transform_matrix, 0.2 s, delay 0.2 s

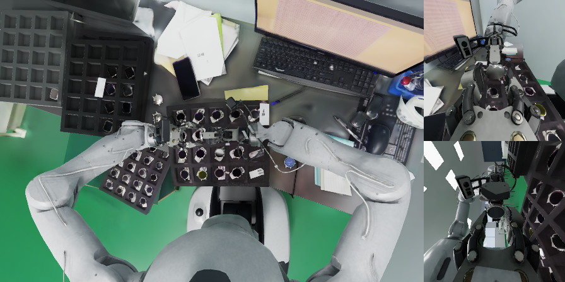R 360 76 166, 0 100 0, 1 0 -100, 37. L 360 93 167, 0 -100 0, -100 0 0, 46. Camera 346 -75 991, -1 15 -99, -1 -99 -15
right matrix: 1.000 0.005 -0.002 0.360 0.002 -0.001 1.000 0.076 0.005 -1.000 -0.001 0.166; gripper: 0.037
left matrix: 0.002 -1.000 0.002 0.360 0.002 -0.002 -1.000 0.093 1.000 0.002 0.002 0.167; gripper: 0.046

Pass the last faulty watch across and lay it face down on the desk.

right matrix: 1.000 0.004 0.002 0.361 -0.002 0.000 1.000 0.076 0.004 -1.000 0.000 0.166; gripper: 0.052
left matrix: 0.002 -1.000 0.000 0.359 0.003 0.000 -1.000 0.093 1.000 0.002 0.003 0.167; gripper: 0.038
